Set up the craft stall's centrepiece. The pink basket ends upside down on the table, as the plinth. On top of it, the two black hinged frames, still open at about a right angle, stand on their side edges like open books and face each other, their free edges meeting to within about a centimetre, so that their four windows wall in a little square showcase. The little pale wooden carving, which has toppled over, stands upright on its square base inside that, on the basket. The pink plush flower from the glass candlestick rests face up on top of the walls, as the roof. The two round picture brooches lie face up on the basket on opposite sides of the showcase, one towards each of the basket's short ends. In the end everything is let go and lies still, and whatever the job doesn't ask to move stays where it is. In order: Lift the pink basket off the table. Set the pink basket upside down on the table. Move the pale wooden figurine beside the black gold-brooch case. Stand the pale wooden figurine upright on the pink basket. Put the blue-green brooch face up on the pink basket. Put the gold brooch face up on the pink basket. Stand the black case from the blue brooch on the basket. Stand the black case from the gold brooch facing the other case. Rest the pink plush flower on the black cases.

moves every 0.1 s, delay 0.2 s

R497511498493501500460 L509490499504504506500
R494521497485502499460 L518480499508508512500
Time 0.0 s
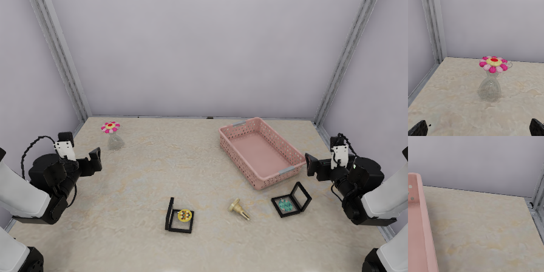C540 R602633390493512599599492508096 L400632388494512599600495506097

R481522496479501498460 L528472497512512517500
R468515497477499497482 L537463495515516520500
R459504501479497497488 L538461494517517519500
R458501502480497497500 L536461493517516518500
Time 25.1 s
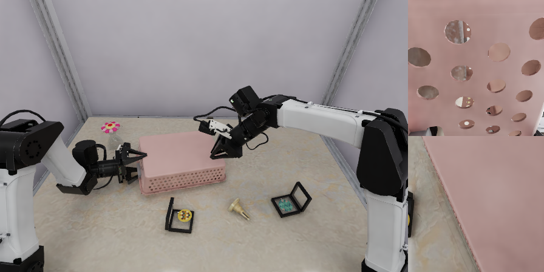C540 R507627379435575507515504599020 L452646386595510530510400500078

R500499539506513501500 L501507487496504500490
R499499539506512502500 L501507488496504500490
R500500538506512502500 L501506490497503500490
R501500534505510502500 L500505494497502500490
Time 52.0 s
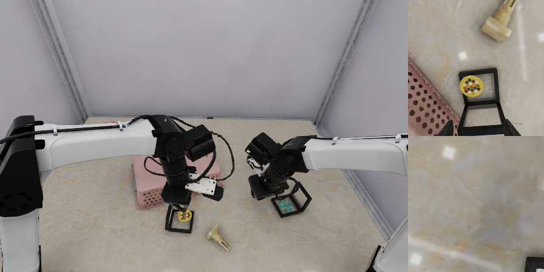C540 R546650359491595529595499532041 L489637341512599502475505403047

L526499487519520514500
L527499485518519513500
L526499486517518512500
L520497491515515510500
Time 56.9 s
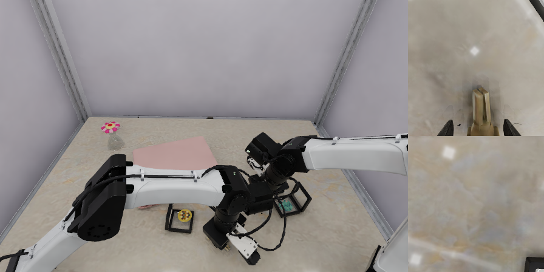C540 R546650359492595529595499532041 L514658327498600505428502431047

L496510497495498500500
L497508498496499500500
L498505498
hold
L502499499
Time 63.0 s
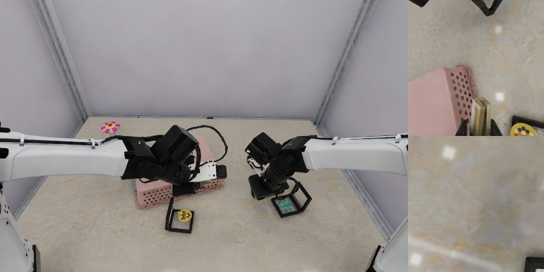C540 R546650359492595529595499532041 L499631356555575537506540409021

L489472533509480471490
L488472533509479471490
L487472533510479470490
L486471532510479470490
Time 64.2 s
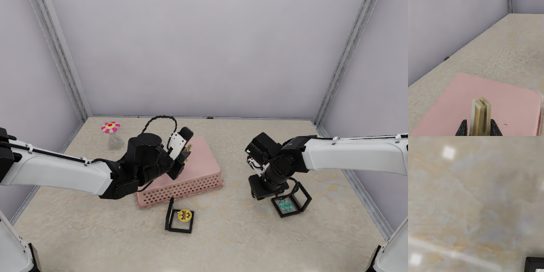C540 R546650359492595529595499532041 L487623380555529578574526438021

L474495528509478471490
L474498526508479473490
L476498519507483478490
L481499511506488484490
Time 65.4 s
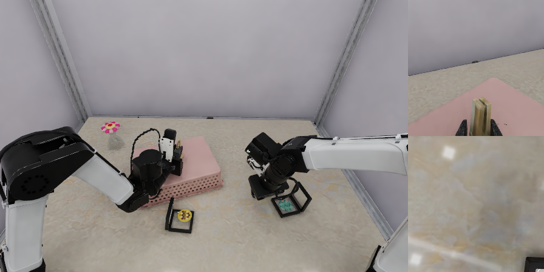C540 R546650359492595529595499532041 L479632394535508593594502465021

L493504499502498497490
L493502499502499497490
L493501498501499498490
L493501498
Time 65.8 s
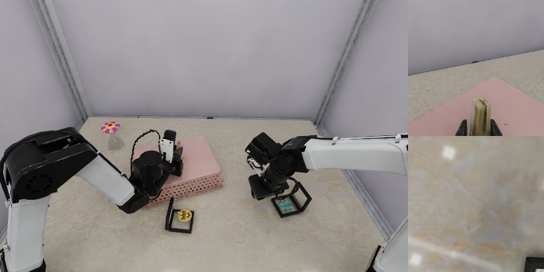C540 R546650359492595529595499532041 L479633394534507594594501466021

L493501498
L493501498
L493502498
L495501498
L497501499
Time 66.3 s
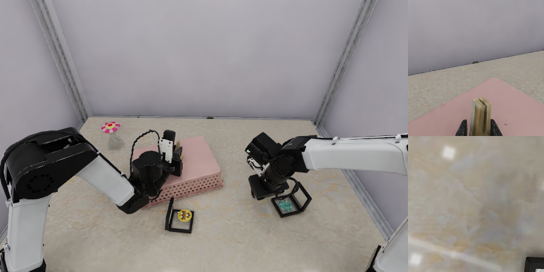C540 R546650359492595529595499532041 L479633394534507594594501466021

hold
hold
hold
L500501500500500500522
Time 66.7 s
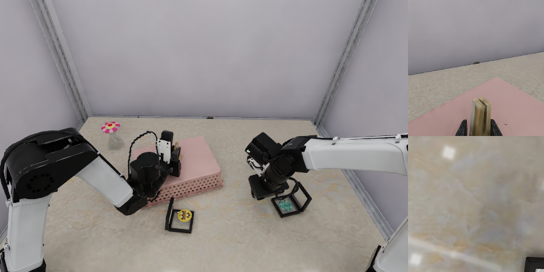C540 R546650359492595529595499532041 L478633393534506594594500466021

L500501500500500500522
L500501500500500500520
hold
hold
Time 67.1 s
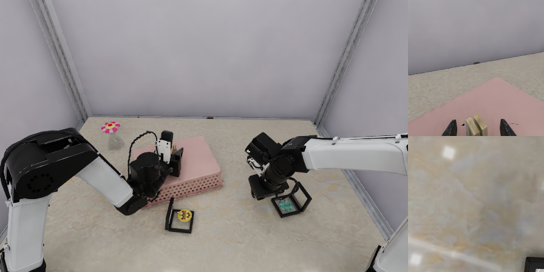C540 R546650359492595529595499532041 L478633393534506594594500466041

hold
hold
R503498500502507500520
R507498500504513500520
R511497498506520499514 L499499495
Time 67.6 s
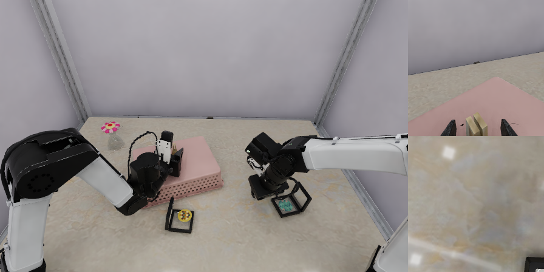C540 R546650360492595529595499532044 L478633393534506594594500466042

R516496495507524499500 L498498491501499499500
R518496489508526499500 L496497486
R521496485508527499500 L496493484
R523496484508528498500 L494489479
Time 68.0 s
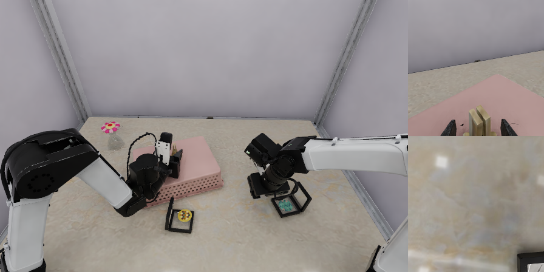C540 R549650360498594534599497515061 L476635393533507594594501467042

R524496484508528497500 L495483474502499498500
R526497483508529496500 L487479472501501500500
R528498481508529496500 L481475475500503500500
R527497482507526496500 L473471484501503500500
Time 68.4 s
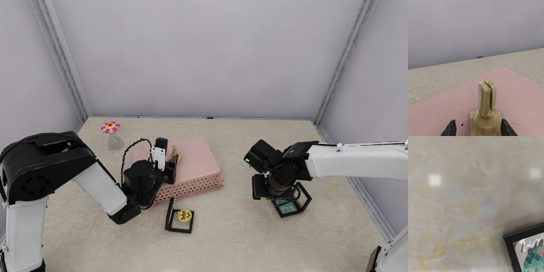C540 R552649357506591541600497491061 L473636387531508595595501468042

R526497484507522496500 L472472492
R523497486506518496500 L475479497
R520498488505515496500 L480487498499503502500
R518499489503511496500 L490493496498504502500
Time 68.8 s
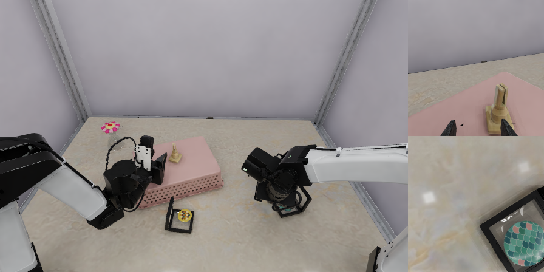C540 R556648354517588544595498468061 L464627382531505595595499469042

R519498487504514496500 L496494496499504502500
R520498485505516495500 L499495496499503502500
R519498485505515495500 L499495497500503501500
R519498486504515495500 L500495497
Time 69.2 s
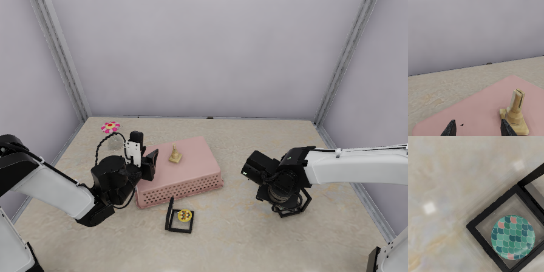C540 R558647353522587544590500456061 L459625382531505595595499469042

R520498487504515495500 L501495497
R520498488504516494500 L503495497500503501500
R517499489504513494500 L503494497500503501500
R512499491503509494500 L503494497
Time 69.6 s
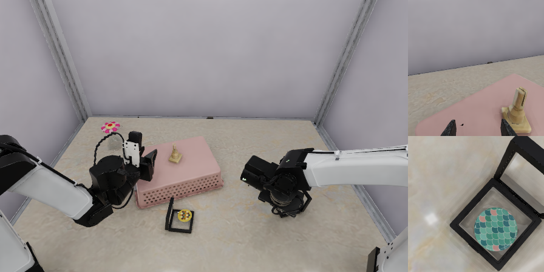C540 R560647350528585544582502443061 L458625382530506595595499470042

R507499494502505495500 L504494497
R506498496502502495500 L503496498
R505497497501501495500 L503499499
R506497497501500495500 L502502499
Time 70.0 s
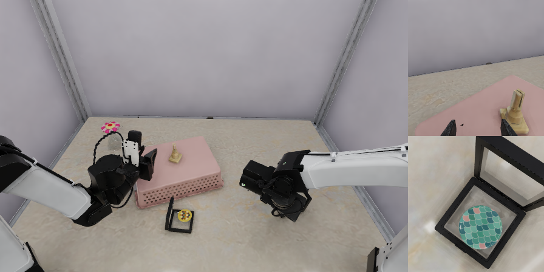C540 R562647348533584543577503436061 L458624382532505595595499468042

R506497497501499495500
R506498496500499494500
R506498496500499494500
R506498497500499495500
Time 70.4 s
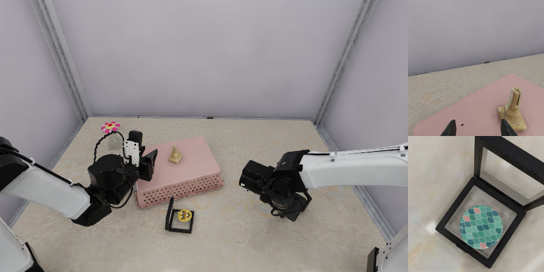C540 R562647348533584543576503435061 L458624382533507594594500467042

R504498498500499497500
R503498500
hold
hold
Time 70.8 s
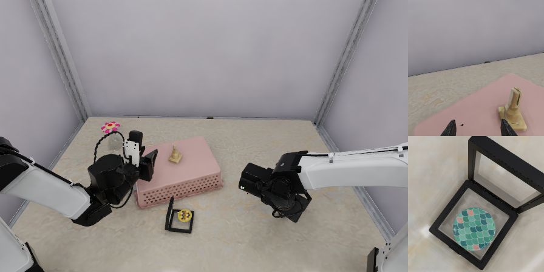C540 R563647347536583543576500436061 L458624382533507594594500467042

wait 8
R501511509501499501500
R502520517502499502500
R503521517502499503500
R508525516
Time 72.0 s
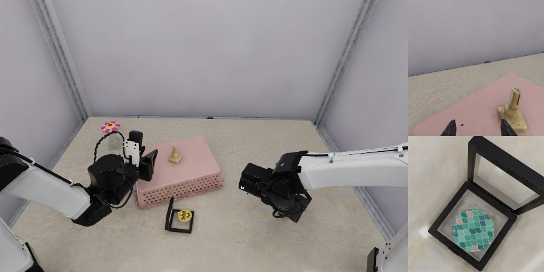C540 R563647348536582544577500436061 L458624382533507594594500467042

R508525513501500500500
R509526511
R509524510500500498500
R509522508
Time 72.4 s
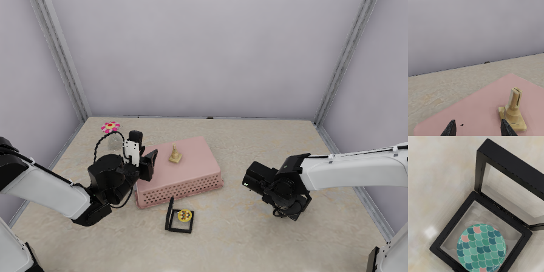C540 R565652352534583545577503437061 L458624382533506594594500467042

R508519507
R508518506499501498500
R507516504
R509516502498501497500
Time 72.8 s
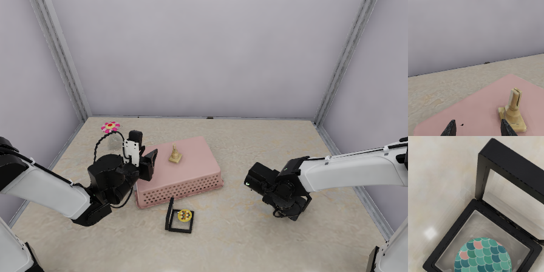C540 R566656354534582545577503437061 L458624382533506594594500467042

R510516500498501497500
R512515499498502497500
R510514499498502497500
R508512499498501497500
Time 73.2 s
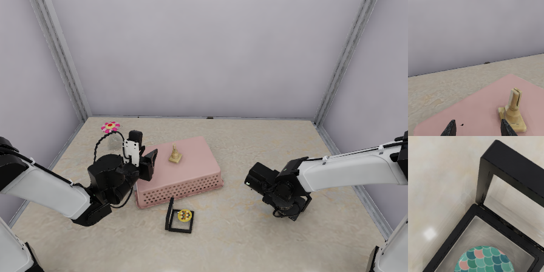C540 R567657355534582545577503437061 L458624382533506594594500467042

R507511499499501498500
R506510499
R507510499
R506509499
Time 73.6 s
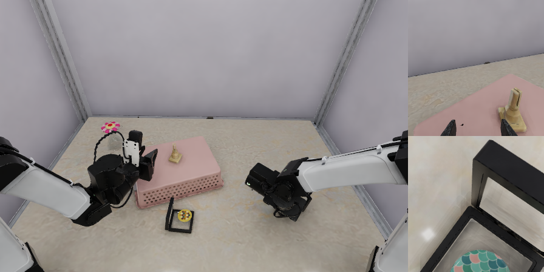C540 R568658355535582545577502436061 L458624382533506594594500467042

R504506500
R502505499
R501505498
R501505497
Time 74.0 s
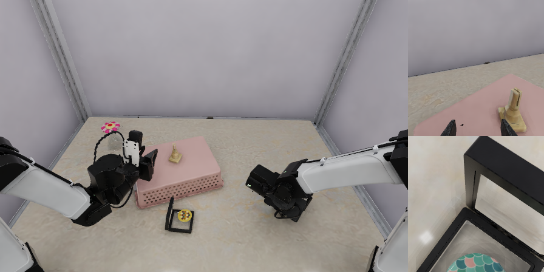C540 R569659355537581545577501436061 L458624382533506594594500467042

R500505497
R500505497
R500505497497501500469
R500505497497501501469
R499505497497501501480
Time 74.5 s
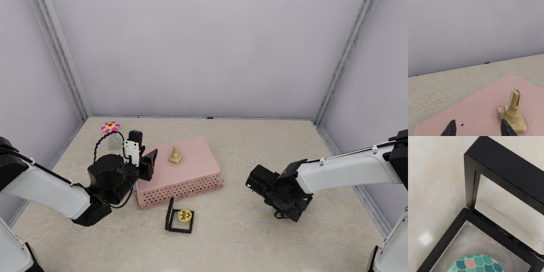C540 R570659355537581545577501436056 L458624382533506594594500467042

R497505496497500502489
R497505496497500502489
R497505496497500502489
R500498494496500501490
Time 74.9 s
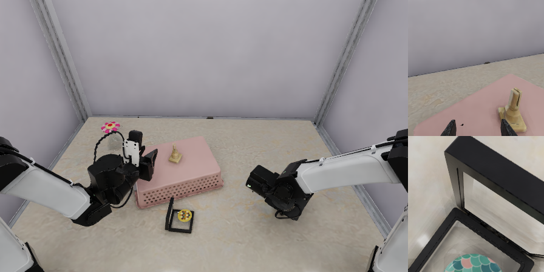C540 R570659355539580546577500436043 L458624382533506594594500467042

R504492491494500499490
R500488494496500501490
R496485497498500503490
R495485498498500503490
R494486499499500504490
R493486501500500504490
R493486502500500504490
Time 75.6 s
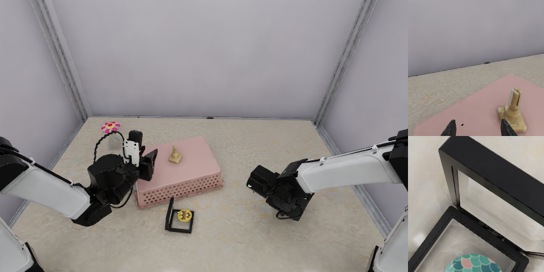C540 R571659354540581544576497436043 L458624382533506594594500467042

R493486502501500504490
R493486502501500504490
R493487502501500504490
R495491501
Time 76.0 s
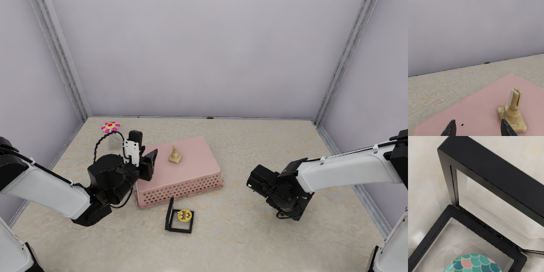C540 R571658354539581543576497436043 L458624382533506594594500467042

R498496500
hold
hold
hold
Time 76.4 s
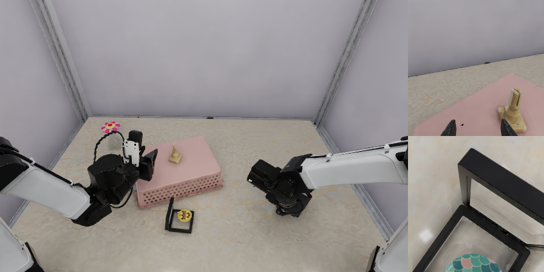C540 R570655355536582544576500436043 L458624382533506594594500467042

hold
R497495496499499498490
R496488491498497496490
R484482499498491496490
R473480508498486497490
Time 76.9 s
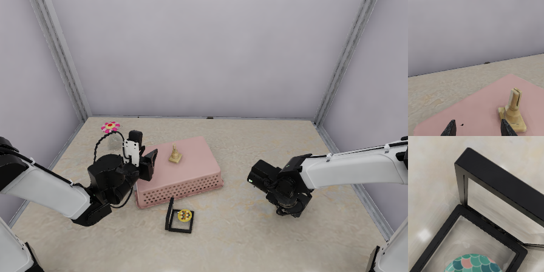C540 R570655354537582543577499436043 L458624382533506594594500467042

R472482512499485498490
R470485516499483498490
R468490516497481496490
R465492517497479496490
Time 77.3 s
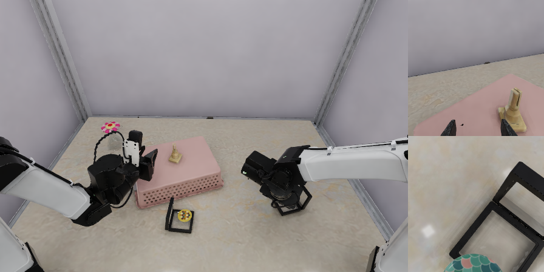C540 R563648358532582547582501443043 L458624382533506594594500467042

R460491520497478497490
R459491520498478497490
R457490521498478498490
R456491523499478498490
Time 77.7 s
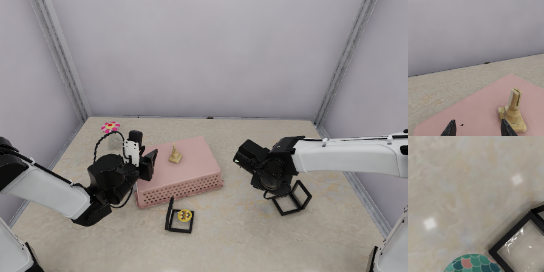C540 R554643364525583550590499457043 L458624382533506594594500467042

R455491524499478499490
R455492524499479499490
R454492525499478500490
R453493525500478500490
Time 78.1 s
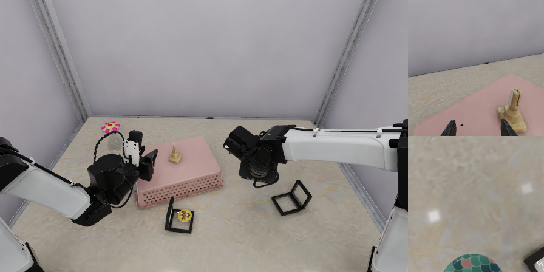C540 R543638371517583553597498474043 L458624382533506594594500467042

R455494524500478500490
R455495526500478500490
R454496527500478500490
R455496526500479500490
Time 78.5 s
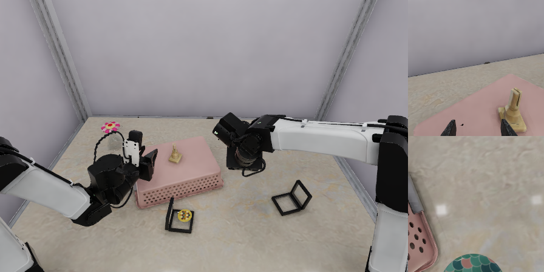C540 R531634378506583555600498493043 L458624382533506594594500467042

R456498527500480500490
R457500527500480500490
R458502528500480499490
R470506520499485499490
